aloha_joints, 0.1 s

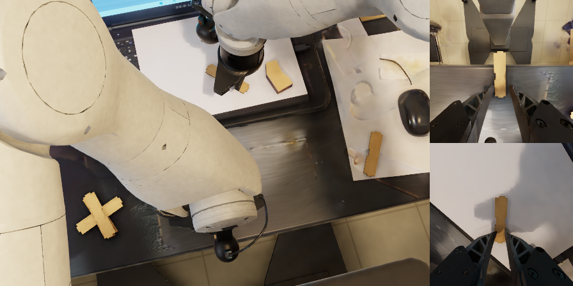R joints -163 87 115 -75 126 40 9, 461 -86 48, 0 0 -100, 72 -69 0, 20. L joints 159 100 -122 -116 -19 11 -24, 222 7 20, 0 0 -100, 1 100 0, 35. Camera 102 39 817, 31 -7 -95, -23 -97 0
[2.767, 1.739, -2.135, -2.021, -0.338, 0.192, -0.414, 0.42, -2.847, 1.517, 2.008, -1.306, 2.201, 0.700, 0.150, 0.25]

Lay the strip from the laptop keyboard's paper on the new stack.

[2.752, 1.735, -2.141, -2.030, -0.341, 0.184, -0.417, 0.44, -2.836, 1.516, 2.008, -1.319, 2.208, 0.700, 0.142, 0.17]
